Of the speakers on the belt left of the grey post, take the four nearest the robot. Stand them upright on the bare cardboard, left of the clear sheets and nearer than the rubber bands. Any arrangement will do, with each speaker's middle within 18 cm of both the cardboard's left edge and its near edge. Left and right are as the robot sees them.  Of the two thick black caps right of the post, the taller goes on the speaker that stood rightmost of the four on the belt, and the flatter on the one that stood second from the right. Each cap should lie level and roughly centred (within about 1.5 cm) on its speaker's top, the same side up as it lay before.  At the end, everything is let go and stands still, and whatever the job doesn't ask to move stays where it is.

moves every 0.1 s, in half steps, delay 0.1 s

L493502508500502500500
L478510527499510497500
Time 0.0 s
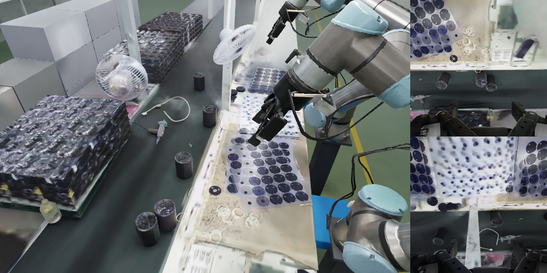C537 R570604560453588510477499403088 L529601382451586511476499403088

L453524559498522495500
L425542598498538492500
L396564637498552492500
L371588669499566490500
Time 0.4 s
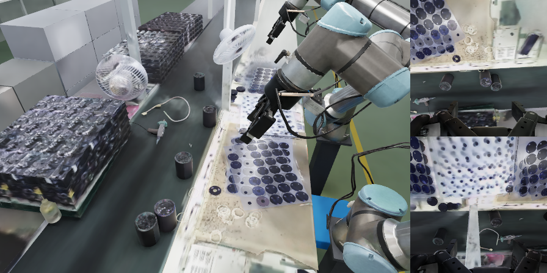C537 R570604560453588510477499403088 L521605392455588517463499407088

L354618696500578491500
L383598657501564494500
L377622667503570495500
L375646675506576497500
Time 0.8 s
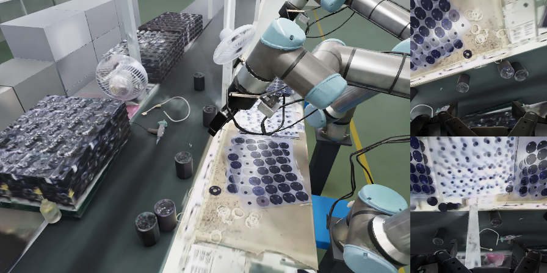C537 R570604560453588510477499403088 L507616411464589527440501420088

L400622641505562498500
L396652653509570500500
L396676657512576502500
L419646624510560503500
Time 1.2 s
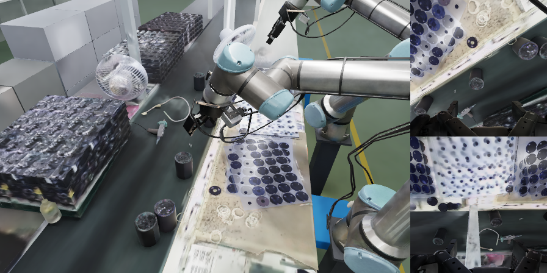C537 R570604560453588510477499403088 L492636432476588541418503444088

L421670630513566505500
L429686627517568507500
L436704627520572509500
L445710618521570512500
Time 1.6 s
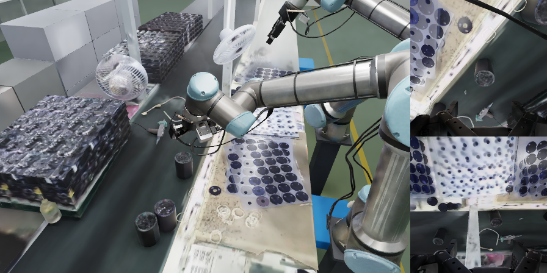C537 R570604560453588510477499403088 L483658447487585551405504469088

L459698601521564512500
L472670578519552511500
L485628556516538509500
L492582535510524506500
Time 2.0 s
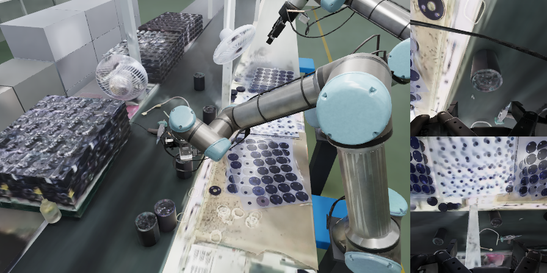C537 R570604560453588510477499403088 L479677457496581559400502490088

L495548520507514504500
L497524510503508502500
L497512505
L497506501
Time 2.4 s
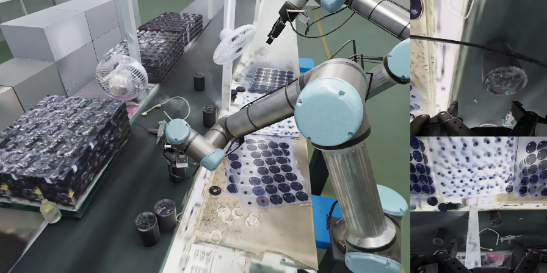C537 R570604560453588510477499403088 L479683459498579561400500496088

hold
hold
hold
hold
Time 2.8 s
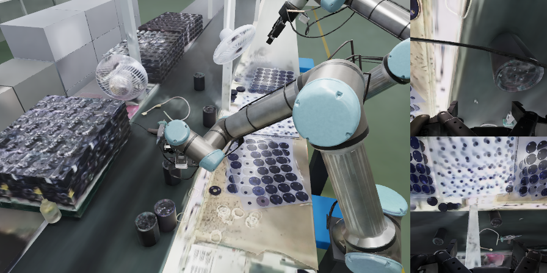C537 R570604560453588510477499403088 L479683459498579562400500497088

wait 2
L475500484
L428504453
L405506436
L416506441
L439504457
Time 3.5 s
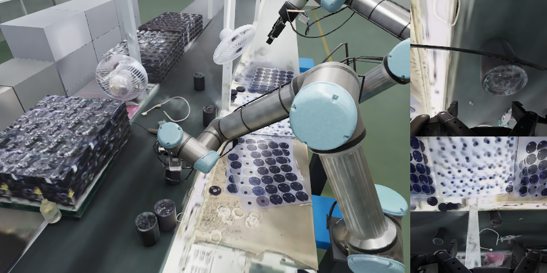C537 R570604560453588510477499403088 L471683454498579562400500497088

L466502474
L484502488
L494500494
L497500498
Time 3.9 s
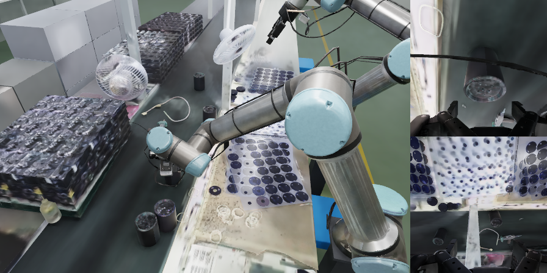C537 R570604560453588510477499403088 L467684451498579562400500497088

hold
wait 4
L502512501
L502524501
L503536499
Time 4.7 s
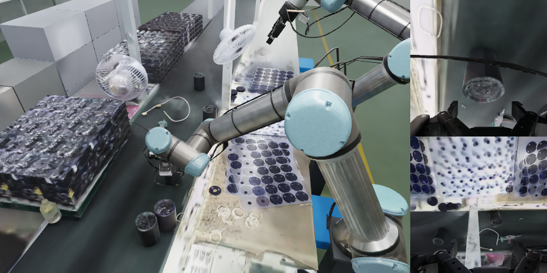C537 R570604560453588510477499403088 L466685451498579562400500497088

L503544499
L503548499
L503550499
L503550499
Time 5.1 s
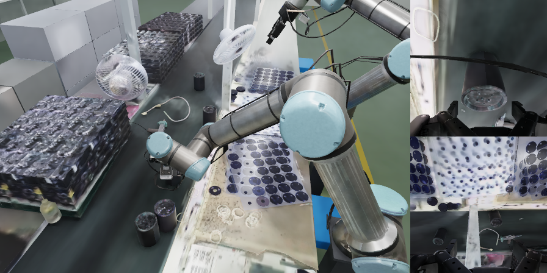C537 R570604560453588510477499403088 L467690451498579562400500497088

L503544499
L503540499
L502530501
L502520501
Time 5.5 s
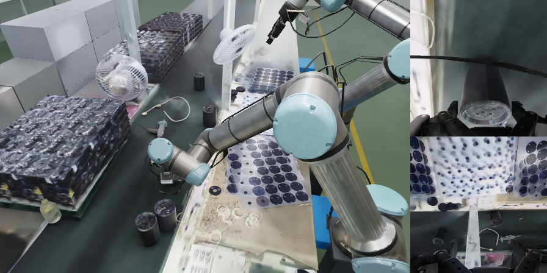C537 R570604560453588510477499403088 L467695451498579562400500497088

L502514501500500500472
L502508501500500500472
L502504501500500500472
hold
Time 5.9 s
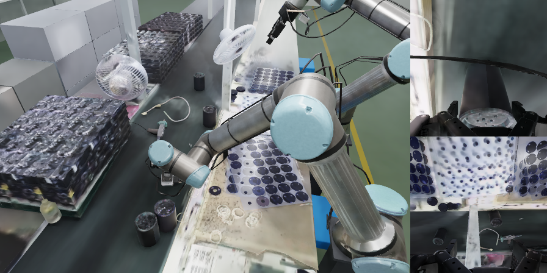C537 R570604560453588510477499403088 L467696451498579562400500497075

L500490500500500500483
L500476500500500500486
L500466500500500500486
L500454500500500500486
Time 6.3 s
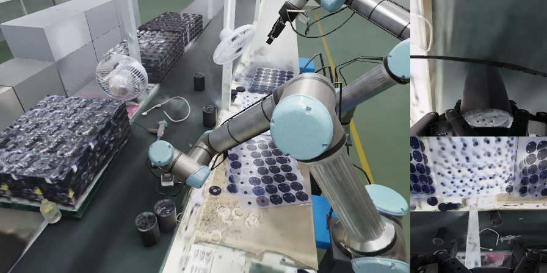C537 R570604560453588510477499403088 L467695451499579562400501497073

L497444501
L497442501
L497440501
L497440501
